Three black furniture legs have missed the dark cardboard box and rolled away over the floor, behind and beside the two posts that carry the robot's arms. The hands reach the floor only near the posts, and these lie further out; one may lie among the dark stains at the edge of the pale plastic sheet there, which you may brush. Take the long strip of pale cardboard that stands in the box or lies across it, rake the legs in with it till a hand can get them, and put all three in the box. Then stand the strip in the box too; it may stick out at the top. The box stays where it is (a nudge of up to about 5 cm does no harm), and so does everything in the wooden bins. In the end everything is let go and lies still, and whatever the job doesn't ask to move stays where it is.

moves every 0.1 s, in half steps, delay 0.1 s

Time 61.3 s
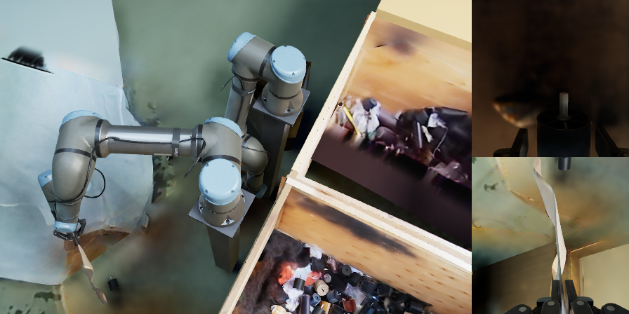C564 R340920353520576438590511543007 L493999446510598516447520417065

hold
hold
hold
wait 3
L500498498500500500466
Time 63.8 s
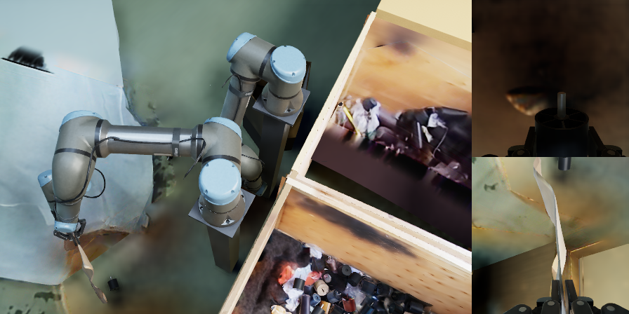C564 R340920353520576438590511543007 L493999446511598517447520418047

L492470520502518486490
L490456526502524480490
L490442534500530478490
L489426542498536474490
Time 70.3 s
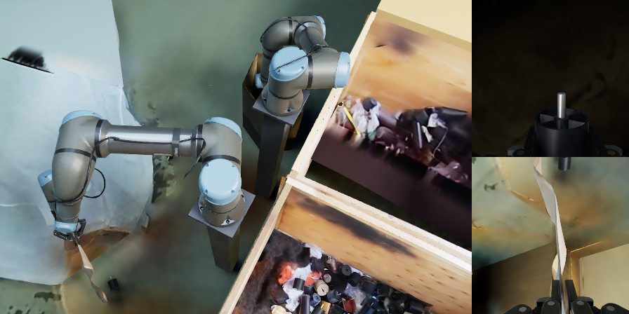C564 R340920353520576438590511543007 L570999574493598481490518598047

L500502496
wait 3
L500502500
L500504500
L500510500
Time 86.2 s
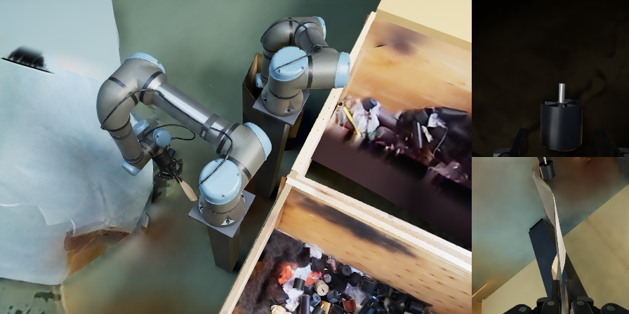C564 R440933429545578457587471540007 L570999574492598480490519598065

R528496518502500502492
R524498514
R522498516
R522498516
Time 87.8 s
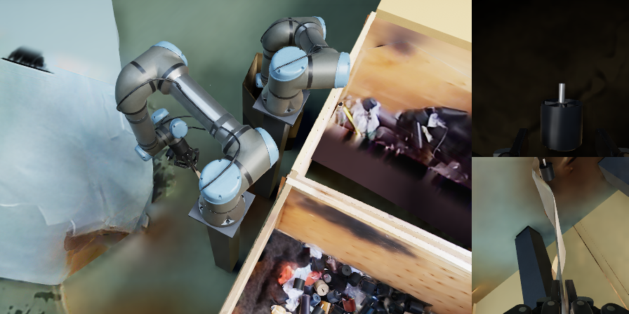C564 R457932442543579457588474539007 L570999574492598480490519598065

R524500522
R522498520498500502492
R520496518
R518494518
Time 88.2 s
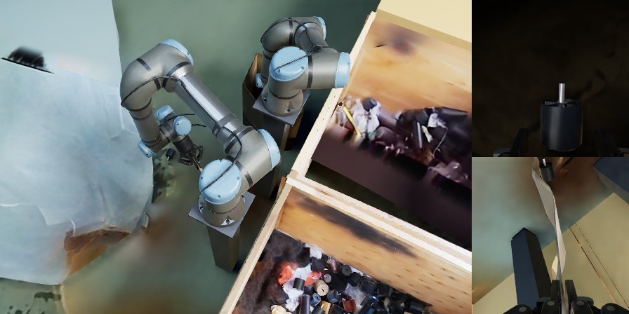C564 R461932445542579456588475540007 L570999574492598480490519598065

R516494516
R512494514
R508496510
R506486508
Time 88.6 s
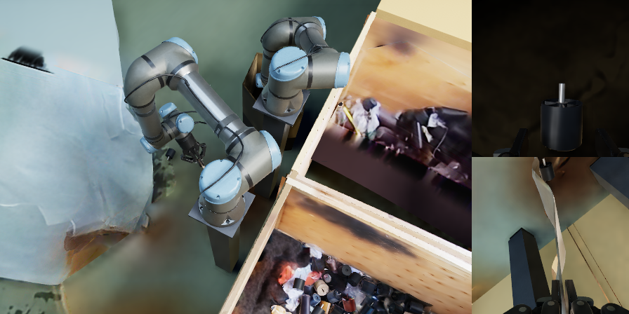C564 R464931448542579456588475540008 L570999574492598480490519598065

R506478508
R502468504
R496470498
R494476494
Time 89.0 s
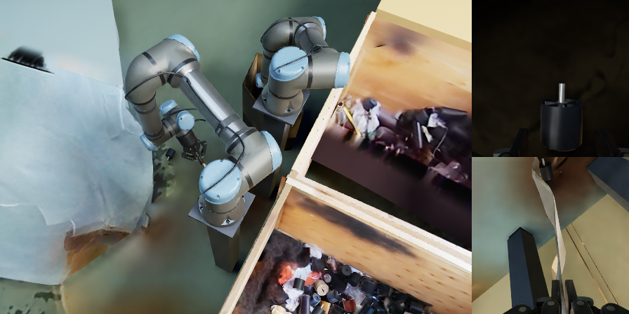C564 R465927449542579456588475540008 L570999574492598480490519598065

R492484494
R496492496
R496496498
hold
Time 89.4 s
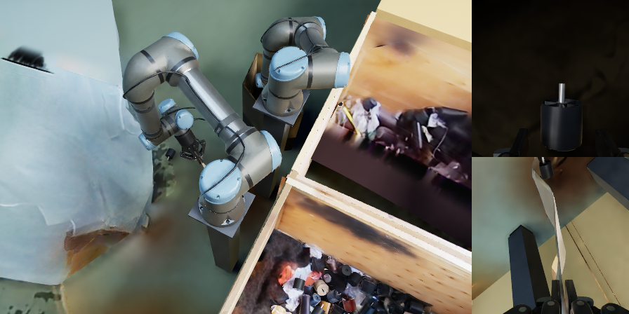C564 R464925448542579456588475540008 L570999574492598480490519598065

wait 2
R498496502500498504492
R496488504500492510492
R494474508500484518492
R494460510500474526492
R492446512500468532492
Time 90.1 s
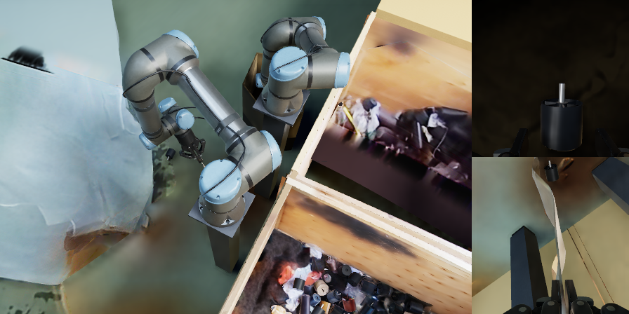C564 R463922449539582459587482545008 L570999574492598480490519598065

R490434510501460538492
R490424510503456540492
R492416508505450542492
R494412508507448540492
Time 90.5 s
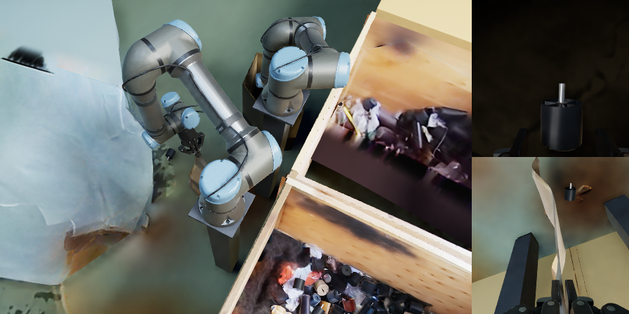C564 R461910451528591468575500566008 L570999574492598480490519598065

R496408504511446540492
R498410500513446536492
R500414498514450532492
R502422496512454526492
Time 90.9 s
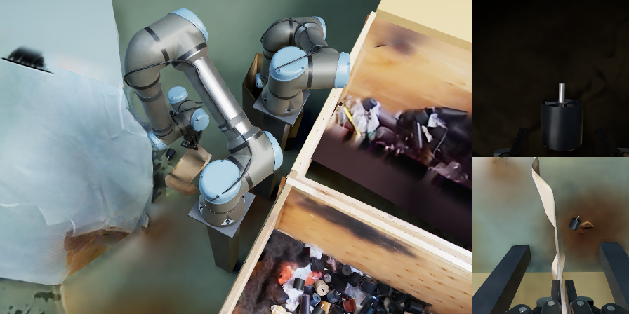C564 R460893451513597482547510588008 L570999574492598480490519598065

R504432496512462520492
R504448494510470514492
R502468496506482508492
R500486498502492504492
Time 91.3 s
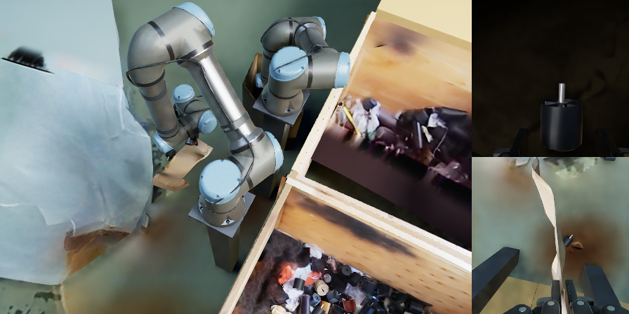C564 R461882450504599490525508596008 L570999574492598480490519598065

hold
hold
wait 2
R500504506502498500492
R492512516504492502492
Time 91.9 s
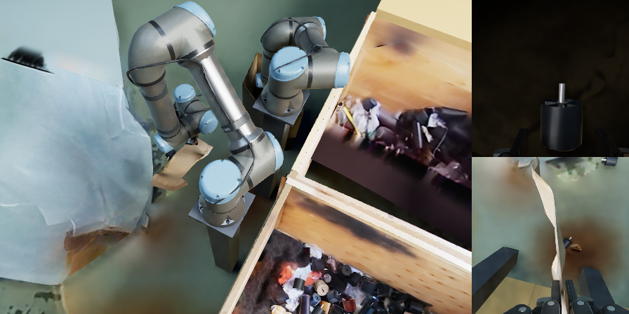C564 R461881450503600491523508597008 L570999574492598480490519598065

R482524534510482504492
R471536552514470506492
R463548565520462506492
R457556575522454504492
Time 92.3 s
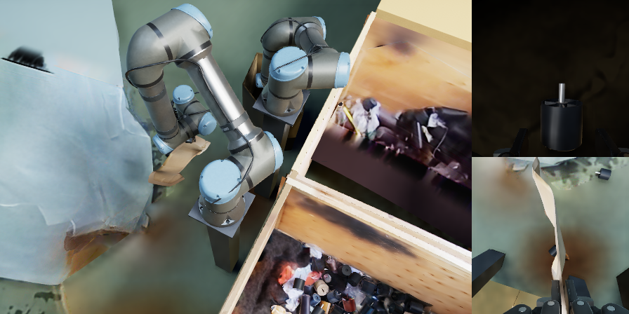C564 R457885457501600498510502599008 L570999574492598480490519598065

R451564581526448504492
R449568585530444502492
R449572583534442500492
R453574579536440499492
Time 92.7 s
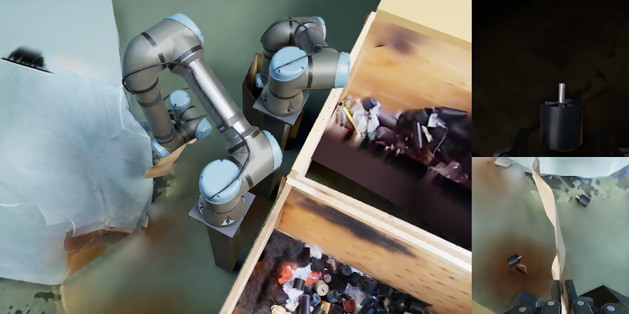C564 R448896472496599515478485596008 L570999574492598480490519598065

R457574573538438495492
R461572567538440493492
R467566558538444489492
R475562548538448487492
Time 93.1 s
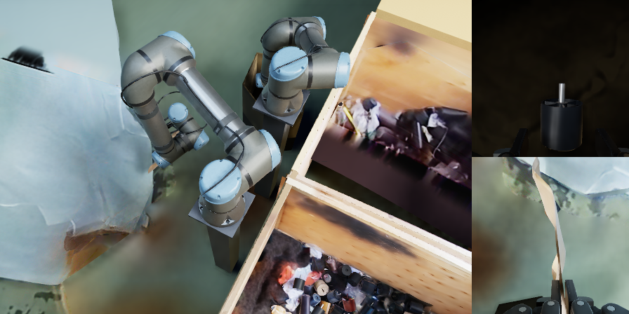C564 R440908486489593536444465575008 L570999574492598480490519598065

R481556536536452485492
R488552528534456484492
R494544520530462486492
R500538512528468486492
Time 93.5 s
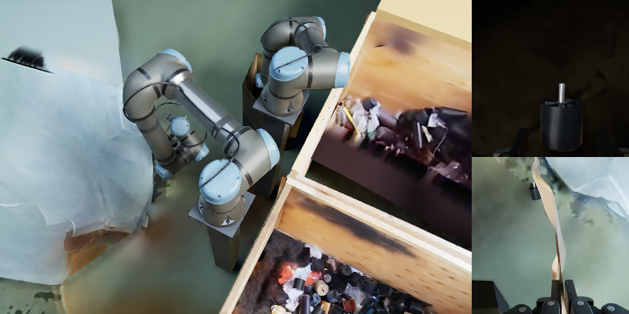C564 R436917493484584552422457546008 L570999574492598480490519598065

R504530506522476488492
R504522502518482490492
R504514500510490494492
R502508498504496496492
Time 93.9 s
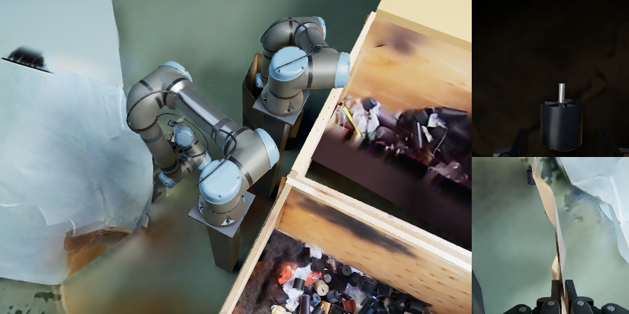C564 R436922494481577561414457527008 L570999574492598480490519598065

R502504498
R500504498
hold
hold
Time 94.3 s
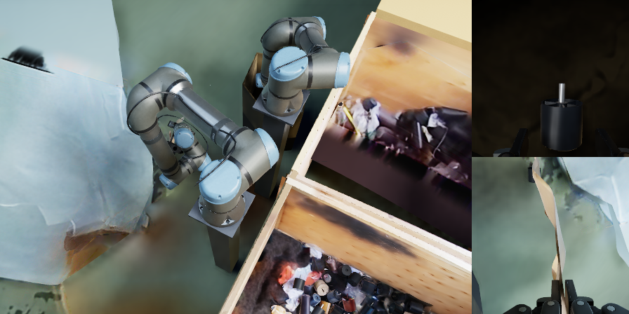C564 R436923494481577561413458526008 L570999574492598480490519598065

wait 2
R498502500
R494502502
R484502504
R476500506
R468498508502502500492
R466496512
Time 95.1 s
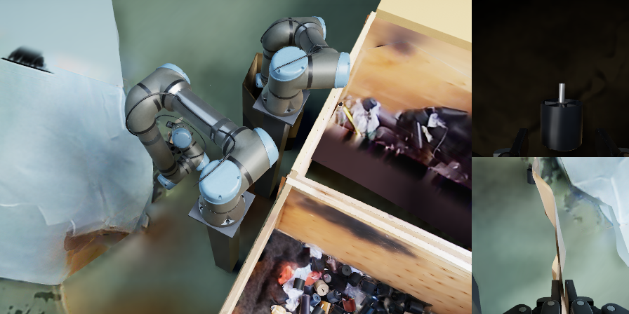C564 R433923495482577561413458527008 L570999574492598480490519598065

R464498511
R468502510
R466506510500502502492
R474506508
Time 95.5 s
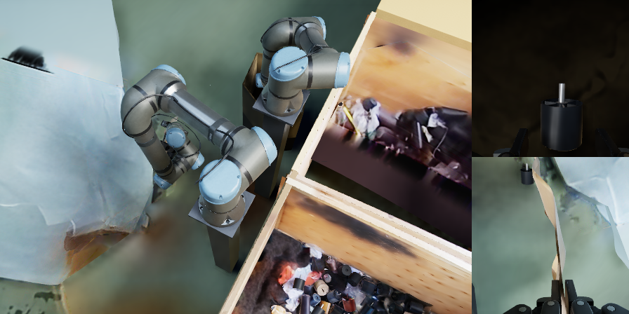C564 R428924496482577562413458527008 L570999574492598480490519598065

R480514506
R488522504
R490524504
R496526502
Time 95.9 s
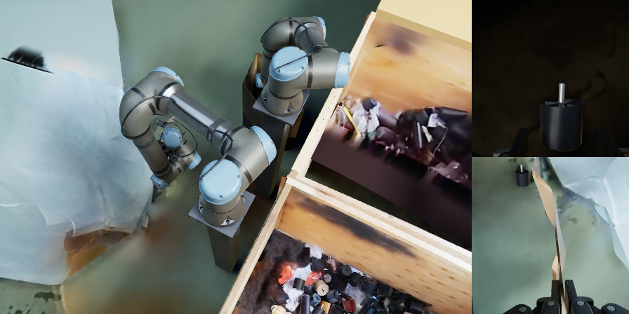C564 R424927497482577562414458528008 L570999574492598480490519598065

R498528500
R500534498
R500522498
R504522498
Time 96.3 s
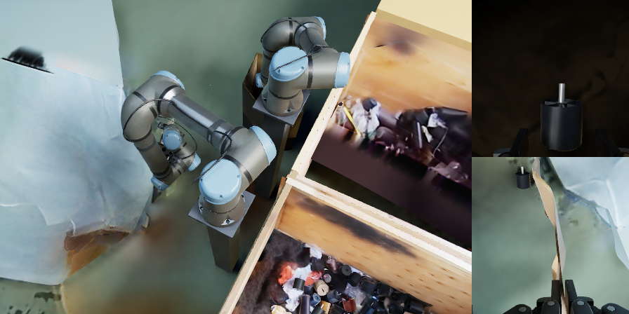C564 R423932497482577562414458528008 L570999574492598480490519598065

R508522500
R510524500
R518518498500502498492
R524514496
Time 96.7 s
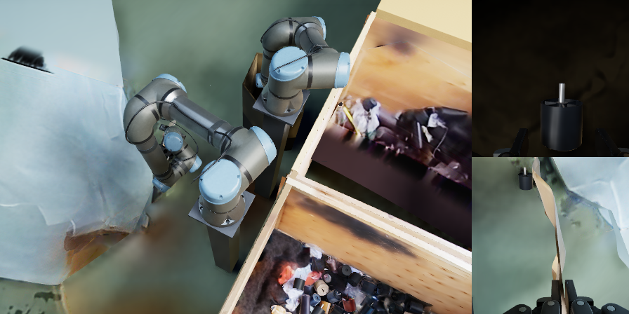C564 R425935497482577562414458528008 L570999574492598480490519598065

R524510498
R526504498
R528500496500502498492
R534500492
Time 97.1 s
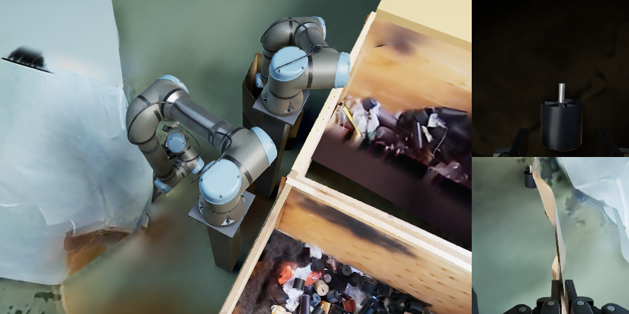C564 R429937497483577562414458528008 L570999574492598480490519598065

R528500494500504496492
R528498492500504498492
R530498490500506498492
R532496490498506498492
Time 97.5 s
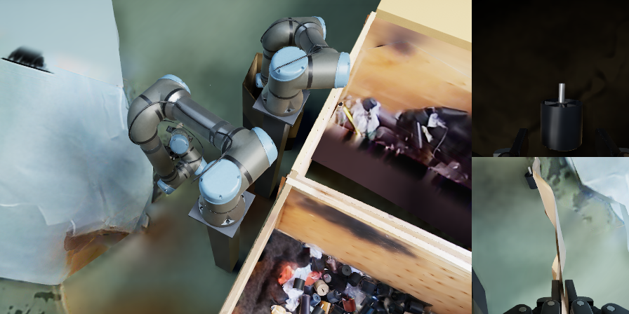C564 R434937496486577562414460530007 L570999574492598480490519598065

R534496490500508498492
R526498494
R522494494500506498492
R524498490498506498492
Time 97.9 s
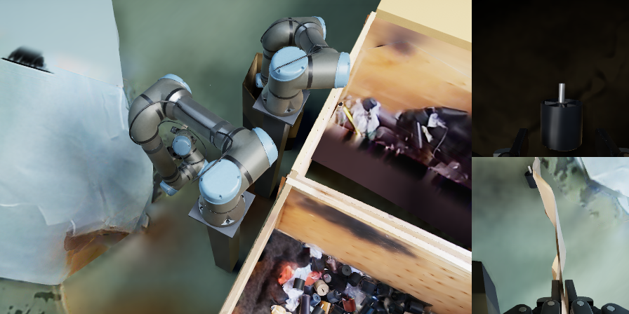C564 R439936494489577563414461534007 L570999574492598480490519598065

R532496486498508498492
R528494490500508498492
R526494490500506498492
R526494490500508498492
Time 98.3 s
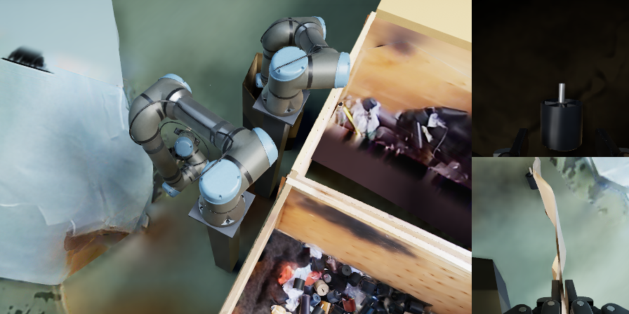C564 R444936492494578562415463538007 L570999574492598480490519598065

R526494490500508498492
R530494488500510498492
R528494488500508498492
R522496490500506498492
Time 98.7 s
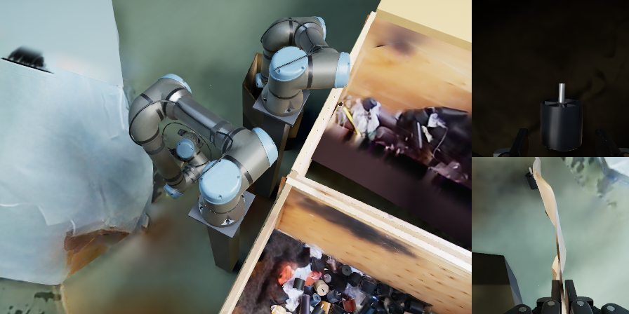C564 R450936490498578562417464543007 L570999574492598480490519598065

R522496490500506498492
R524496488500506498492
R530496484500508498492
R530496484500508498492
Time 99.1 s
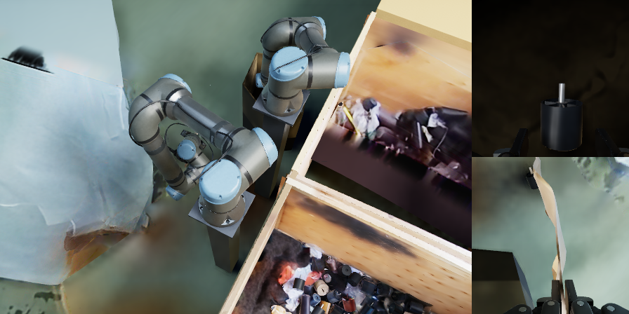C564 R454935488502578562418465546007 L570999574492598480490519598065

R526498486500508498492
R526498486500506498492
R526498486500508498492
R530498482498508498492
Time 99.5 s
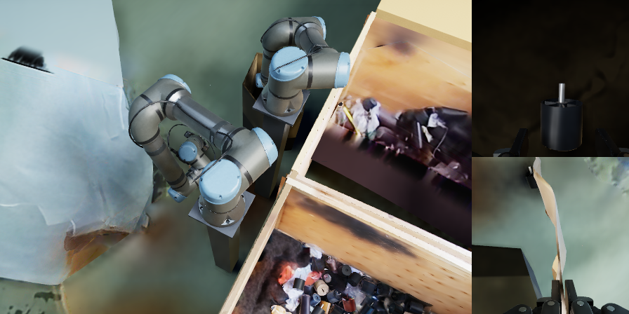C564 R459935485505578562420466550007 L570999574492598480490519598065

R532498482498508498492
R526498484498506498492
R524496486500508498492
R526498484500508498492
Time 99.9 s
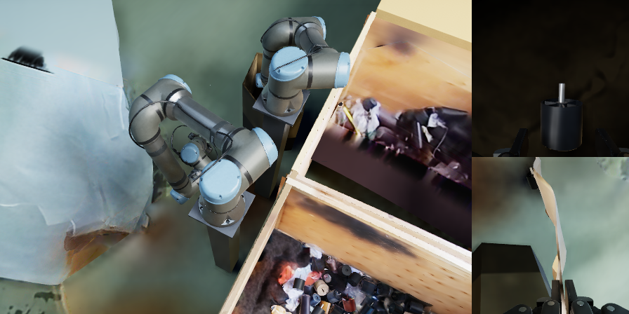C564 R464934482509579561422468554007 L570999574492598480490519598065

R530498482500508498492
R530498482498508498492
R526498484498506498492
R526498484498506498493
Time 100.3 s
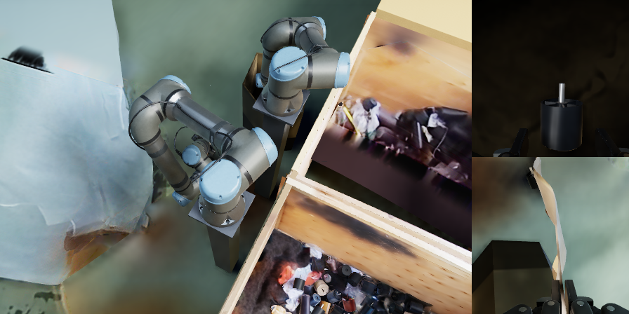C564 R469934479513579560424469558007 L570999574492598480490519598065

R526496484500506498492
R530498480500508498492
R530498480500508498492
R524498484500508498493
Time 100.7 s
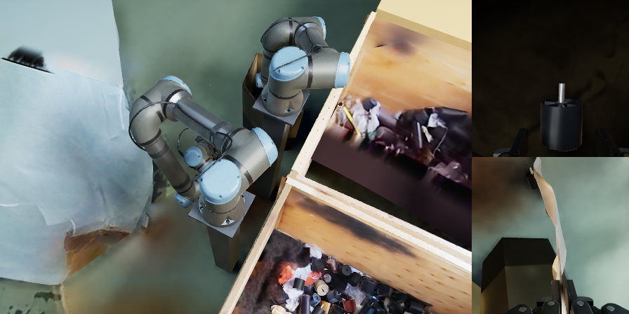C564 R473934477517579559426470561007 L570999574492598480490519598065

R526498482498506498492
R526498480498506498492
R530498478498506498493
R528498480500508498492
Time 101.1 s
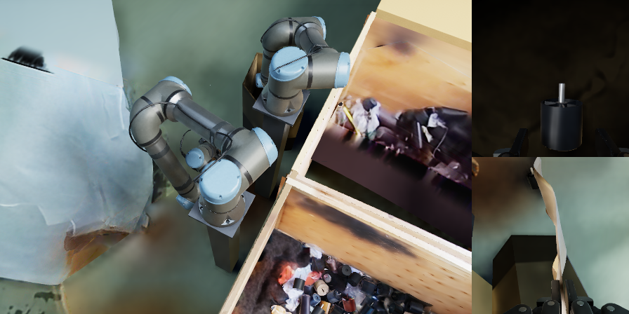C564 R478933473520579558429472564007 L570999574492598480490519598065

R526498482500506498492
R526498482498506498493
R526498480498506498493
R528498478498508498492
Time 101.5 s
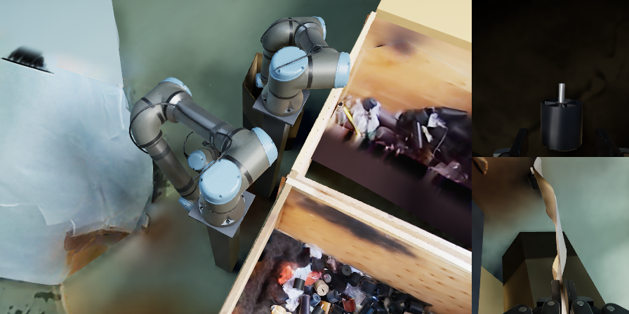C564 R483933470523579556431473567007 L570999574492598480490519598065

R526498478500508498492
R524500480498506498493
R522498482498506498492
R522496484
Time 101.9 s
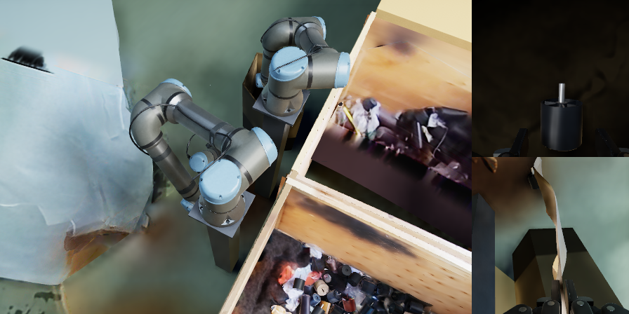C564 R487933467527579555434474570007 L570999574492598480490519598065

R522494484500506498492
R518494486
R516494486498504498492
R512496490
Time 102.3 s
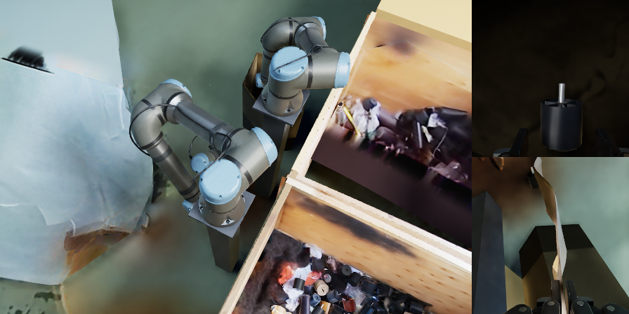C564 R490932464529579554436475572007 L570999574492598480490519598065

R510486492498504500493
R508478494500506500493
R506478494
R500478500
